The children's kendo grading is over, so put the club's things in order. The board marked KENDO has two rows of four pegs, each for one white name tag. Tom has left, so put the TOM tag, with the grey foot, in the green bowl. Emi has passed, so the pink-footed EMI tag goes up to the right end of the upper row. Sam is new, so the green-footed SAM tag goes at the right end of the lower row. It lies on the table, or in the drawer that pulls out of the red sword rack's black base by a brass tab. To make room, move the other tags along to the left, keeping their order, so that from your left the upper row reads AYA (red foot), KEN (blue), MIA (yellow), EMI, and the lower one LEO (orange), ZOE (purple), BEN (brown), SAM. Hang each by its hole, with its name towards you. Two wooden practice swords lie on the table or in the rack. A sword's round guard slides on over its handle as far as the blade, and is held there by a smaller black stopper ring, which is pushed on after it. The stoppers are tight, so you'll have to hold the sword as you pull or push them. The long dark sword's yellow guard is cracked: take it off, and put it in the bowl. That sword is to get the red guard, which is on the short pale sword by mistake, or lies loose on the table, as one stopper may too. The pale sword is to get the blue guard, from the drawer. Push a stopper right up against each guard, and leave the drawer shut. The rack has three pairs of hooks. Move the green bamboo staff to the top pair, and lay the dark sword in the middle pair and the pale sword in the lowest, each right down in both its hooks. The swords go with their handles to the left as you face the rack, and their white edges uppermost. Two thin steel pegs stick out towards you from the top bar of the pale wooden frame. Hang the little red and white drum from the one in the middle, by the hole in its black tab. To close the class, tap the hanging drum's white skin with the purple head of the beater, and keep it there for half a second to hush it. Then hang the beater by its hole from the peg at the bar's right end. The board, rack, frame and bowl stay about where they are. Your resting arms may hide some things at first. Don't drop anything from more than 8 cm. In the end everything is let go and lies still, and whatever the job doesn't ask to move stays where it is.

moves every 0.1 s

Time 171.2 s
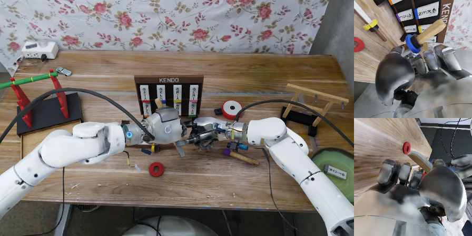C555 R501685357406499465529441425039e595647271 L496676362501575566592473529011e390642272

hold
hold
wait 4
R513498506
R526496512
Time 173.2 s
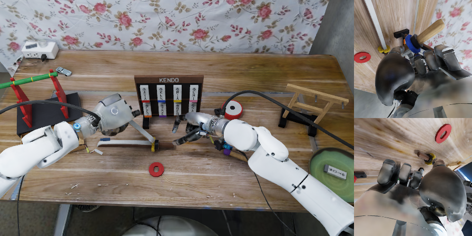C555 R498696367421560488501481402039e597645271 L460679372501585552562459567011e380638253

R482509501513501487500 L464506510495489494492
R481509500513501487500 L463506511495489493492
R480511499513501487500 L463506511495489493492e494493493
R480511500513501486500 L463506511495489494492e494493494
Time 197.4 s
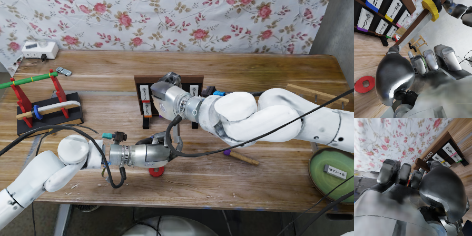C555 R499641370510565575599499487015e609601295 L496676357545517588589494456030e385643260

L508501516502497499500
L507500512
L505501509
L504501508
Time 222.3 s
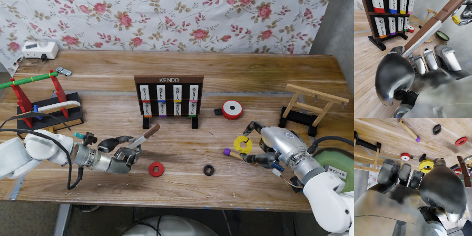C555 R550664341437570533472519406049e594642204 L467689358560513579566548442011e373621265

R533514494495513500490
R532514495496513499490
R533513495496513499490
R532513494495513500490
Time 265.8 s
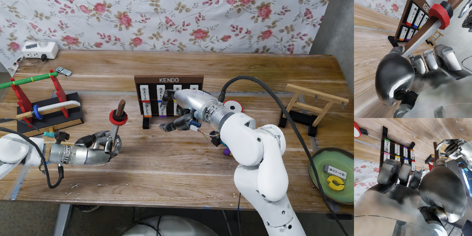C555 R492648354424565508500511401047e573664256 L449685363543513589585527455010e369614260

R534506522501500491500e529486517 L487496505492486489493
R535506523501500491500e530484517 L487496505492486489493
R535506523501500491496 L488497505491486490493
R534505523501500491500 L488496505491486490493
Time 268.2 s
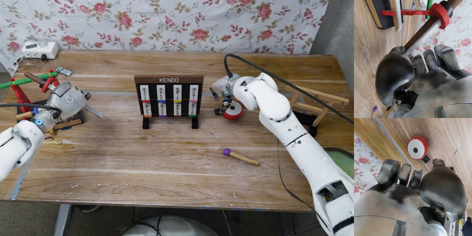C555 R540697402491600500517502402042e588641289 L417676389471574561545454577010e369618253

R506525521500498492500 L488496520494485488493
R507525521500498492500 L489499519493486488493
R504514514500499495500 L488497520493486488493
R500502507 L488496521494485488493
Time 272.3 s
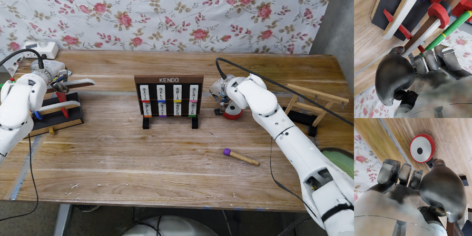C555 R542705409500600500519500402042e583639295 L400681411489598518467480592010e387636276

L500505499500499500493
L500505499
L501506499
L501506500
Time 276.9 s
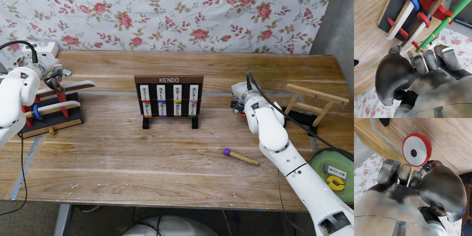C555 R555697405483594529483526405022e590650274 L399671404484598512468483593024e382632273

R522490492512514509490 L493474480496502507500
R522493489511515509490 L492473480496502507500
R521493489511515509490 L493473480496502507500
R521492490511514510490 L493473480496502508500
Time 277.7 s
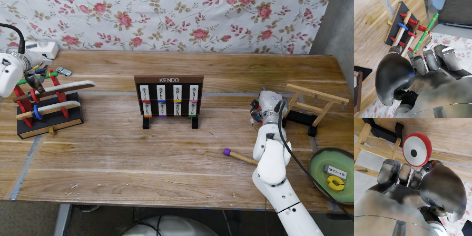C555 R572691399480575563441542431022e582660254 L395655388469595502476490596024e374620269

R523491492511515510490 L500497501e497493501
R522491492512515510490 Le497493500
R523492491511515509490 L499498501
R523492491511514509490 L500497501
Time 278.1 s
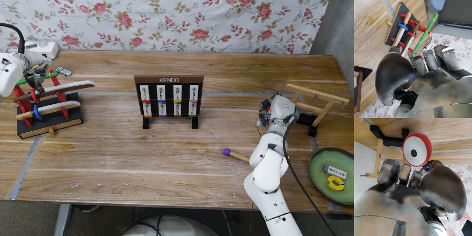C555 R580687396485561578423542452022e572665249 L395655388469595501475490596024e373618269

R523491492511514510490 L501498501
R525491491511515510490
R525491492511515509490
R524492492511515509490
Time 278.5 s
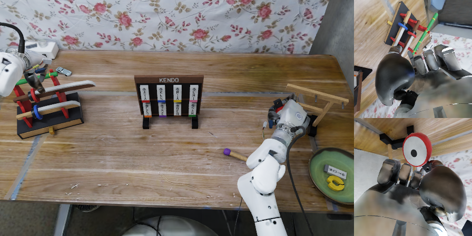C555 R589684393494547588411537474022e561667247 L395655388469595502476490596024e373618269

R524493492511515510490
R524492492511515510490
R525490493511515509490
R524490493511515509490
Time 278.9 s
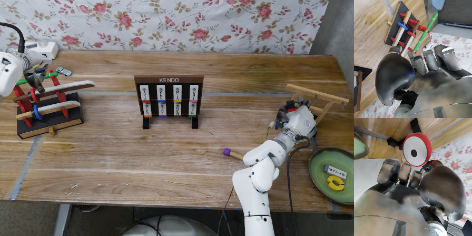C555 R597681390507533594404527498022e550667249 L395655388469595502476490596024e373618269

R524490493512515509490
R524490493512515509490
R522491494510513509490
R519491495509511508490e494497513
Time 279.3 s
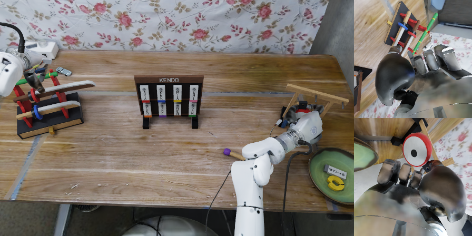C555 R604678387520522595403515517022e541666253 L395655388469595502476490596024e373618269

R516491496508509506490e500498511
R511494498504505502490
R509495499503505502490
R509496498504505503490
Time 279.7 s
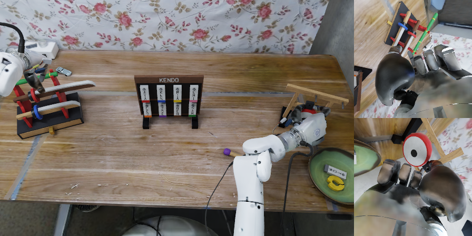C555 R609676386528516595404507527022e541666256 L395655388469595502476490596024e373618269

R509495499504505503490e503499507
R509495498504505503490e505500506
R509494498504505502490
R508494499504505502490
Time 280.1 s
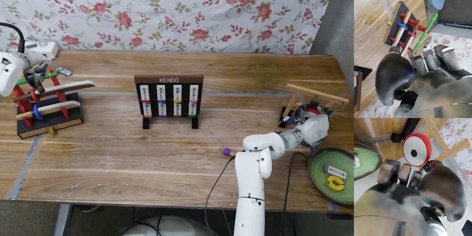C555 R612675385534513593406502534022e541665258 L395655388469595502476490596024e373618269

R506496499502503502490
R503497500
R503498500
R503498500
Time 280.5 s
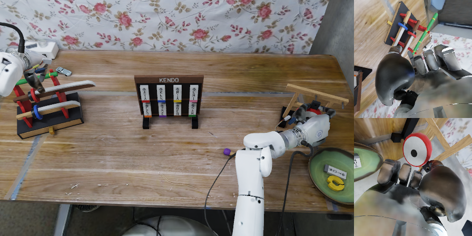C555 R612675385535512593406500535022e540665259 L395655388469595502476490596024e373618269

R503498500
R501498500
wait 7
R501500503499501499490
R502500506498501498490
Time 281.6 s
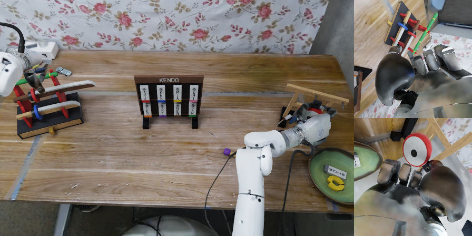C555 R613674385536512593407500536022e540665260 L395655388469595502476490596024e373618269

R501500506
R501500505
R502500505
R503500505
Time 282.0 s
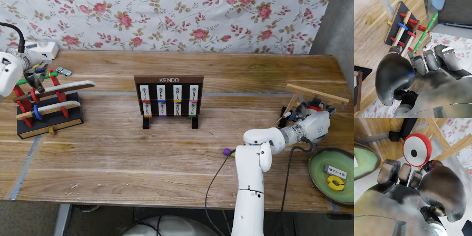C555 R613675388536513592407502536022e541664262 L395655388469595502476490596024e373618269

R503500505
R503501505
R503501505
R502501503
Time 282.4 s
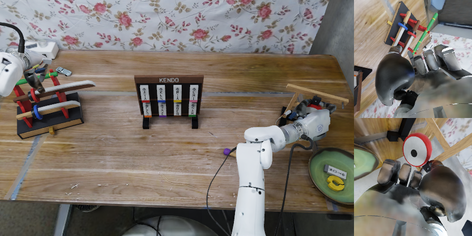C555 R614675389536513592407502536022e541664264 L395655388469595502476490596024e373618269

hold
hold
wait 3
R501500502
R502500505
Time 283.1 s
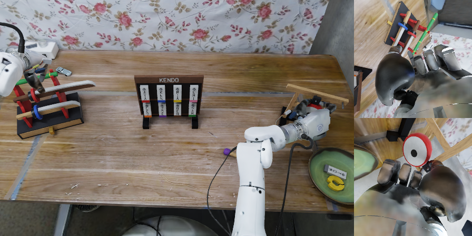C555 R614675390536513592407502536022e542664265 L395655388469595502476490596024e373618269

R502500504
R501500502
hold
hold
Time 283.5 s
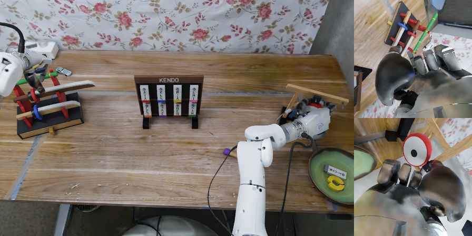C555 R615675391536513592407502536022e542664266 L395655388469595502476490596024e373618269

hold
hold
R500500500500500500517
R500500500500500500517
R500500500500500500512
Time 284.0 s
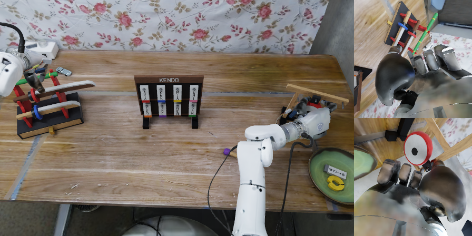C555 R615675391536513592407502536032e542664266 L395655388469595502476490596024e373618269

hold
hold
hold
hold
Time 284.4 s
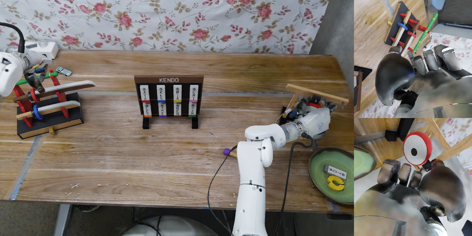C555 R615675391536513592407502536033e542664266 L395655388469595502476490596024e373618269

hold
hold
R497499492
R494498485
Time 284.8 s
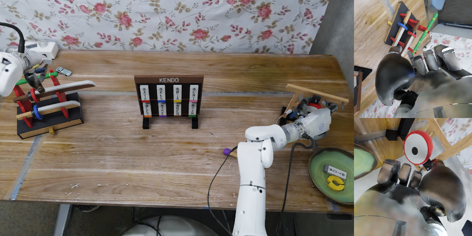C555 R615674389537513592407502537033e542664264 L395655388469595502476490596024e373618269

R491499484
R491500487
R494500492
R495500494
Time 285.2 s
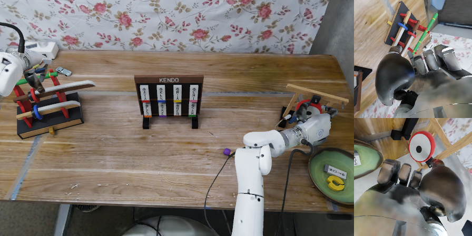C555 R613674385537513592407502537033e540665260 L395655388469595502476490596024e373618269

R495499494
R495499493
R495499493
R495500493
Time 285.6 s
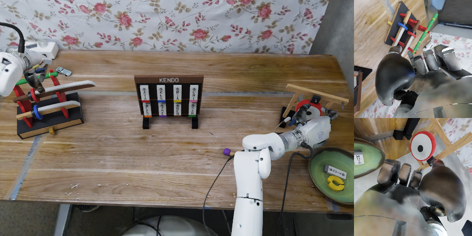C555 R612674382537513592407502537033e539665257 L395655388469595502476490596024e373618269

R495500494
R496500496
R497500499e504501498
R498500500e504501499
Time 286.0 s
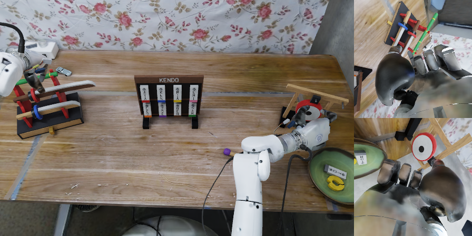C555 R611674381537513592407502537033e539665256 L395655388469595502476490596024e373618269

R499498500
hold
hold
hold
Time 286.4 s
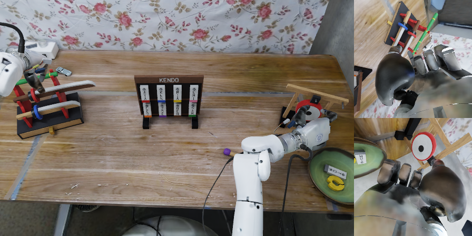C555 R611674381536513592407502536033e540666255 L395655388469595502476490596024e373618269

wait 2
R493498503502497499500e502501495
R474494507507490500500e509504480
R448493509511481501500e516506462
R430493503512475502500e520505450
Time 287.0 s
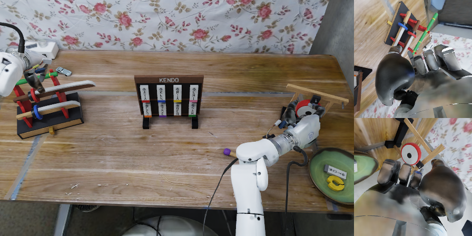C555 R597670384519502598402497519033e544667247 L395655388469595502476490596024e373618269

R427498495510476504500e520502450
R447502490506484504500e514500463
R475503493502493501500e506499482
R494501497
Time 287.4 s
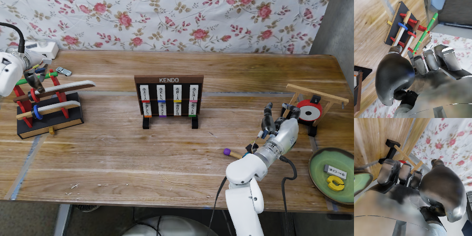C555 R580670382500495600400492500033e549667235 L395655388469595502476490596024e373618269

hold
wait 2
L513504496500502498500
L526509491499503497500
L534513488498504496500
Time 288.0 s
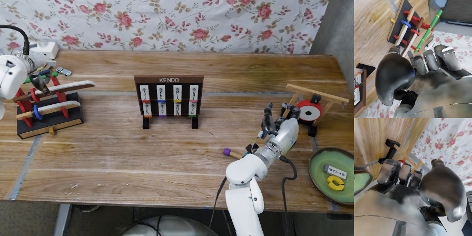C555 R580670381500495600400493500033e549667235 L399655387470596503477490597024e373619269

L536515488498505495500
L535514488499505495500
L535514488499504495500
L535514488498504495500e502504500
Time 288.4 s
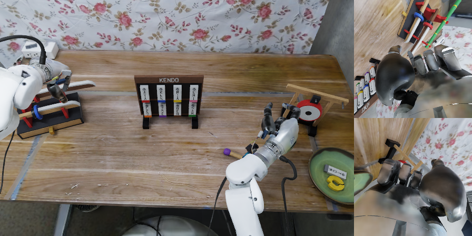C555 R580670381500495600400493500033e549667235 L414661383478598503483493598024e375623268

L536515488498505495500e502503501
L534512488499505495500
L534511488499504495500
L535514488498504495505
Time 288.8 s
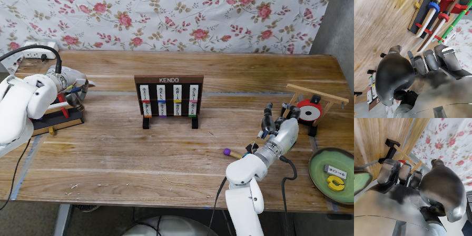C555 R580670381500495600400493500033e549667235 L427665379485599503488495599025e376625269

L536515488498505495505
L535514487498505495500e505507502
L535513487498504495500e505506503
L535513488498504495500
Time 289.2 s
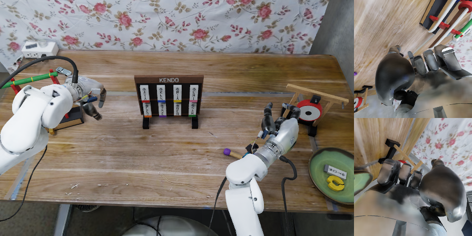C555 R580670381500495600400493500033e549667235 L439670375491600501493498600028e378628270

L536511489499505495500
L536511489499505495500
L535513488499504495500
L536514488499504495500
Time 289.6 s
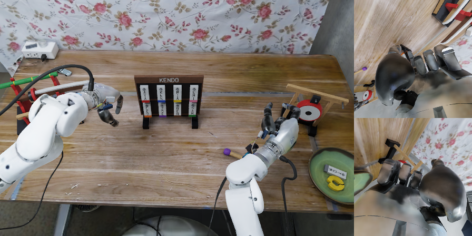C555 R580670381500495600400493500033e549667235 L452673372497600501498499600028e382633271

L537514488498505495500
L537513489498505494500
L536512491498504494500
L535514491498504495505
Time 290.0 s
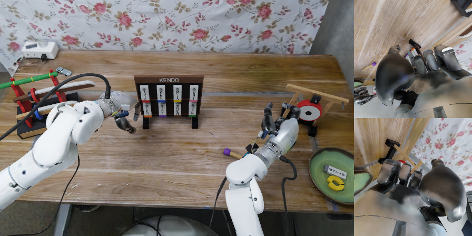C555 R580670381500495600400493500033e549667235 L468679368505600499505501600029e387639272

L536514492499504495505
L536513493499505495500
L537513493498505495500e515510506
L536513494498504495500
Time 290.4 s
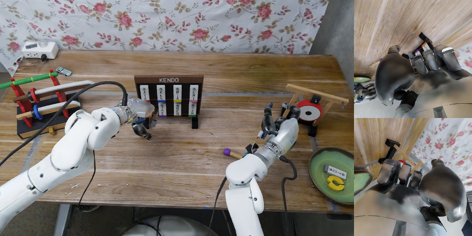C555 R580670381500495600400493500033e549667235 L480683366511599497511502599032e392643273

L536512495498504495500
L537512496498504495500
L537512497499504495500
L537512497499505495500
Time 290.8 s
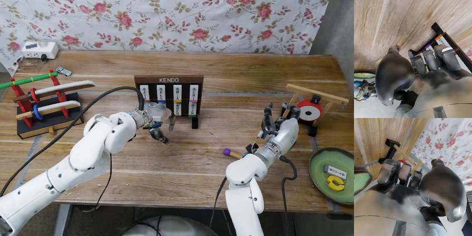C555 R580670381500495600400493500033e549667235 L493687365517598495516502599032e399648276

L537512497498505495500
L537512497498504495500
L537511497499504495500
L537512496499504495500
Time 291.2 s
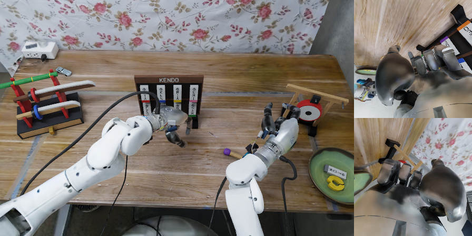C555 R580670381500495600400493500033e549667235 L509692364524597492523502597032e407651278

L537512497498504495500
L537512497498505495500
L537511498499505495500
L536511498499504495500
